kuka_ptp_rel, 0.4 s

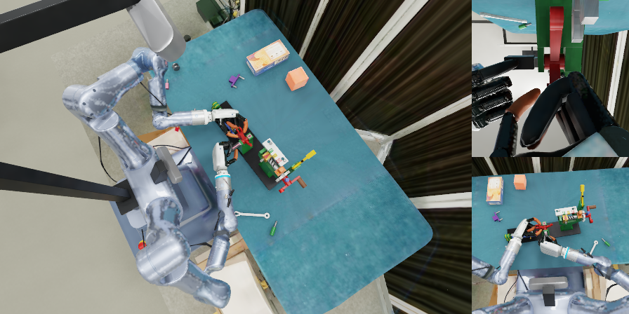R joints 4 -113 46 -96 143 25 -15, 324 8 120, 59 13 -80, -14 99 6, 17, tips -34 96 110, -58 113 138, -43 77 79, -57 76 66, -73 78 56. L joints -56 -96 5 -109 43 91 -14, 367 37 159, 13 -99 -7, 99 13 0, 27, tips 13 94 119, 35 123 141, 30 83 80, 44 81 69, 59 84 56. Camera 197 -224 1051, 12 20 -97, 87 -50 0

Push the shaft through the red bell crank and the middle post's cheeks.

R: PTP_REL {A1 -0.23, A2 -0.18, A3 -0.08, A4 -0.01, A5 -0.01, A6 -0.11, A7 -0.25}
R: GRIP(14.3)
R: SET_thumb({thumb_x -0.7, thumb_y -0.7, thumb_z 1.3})
L: GRIP(31.7)
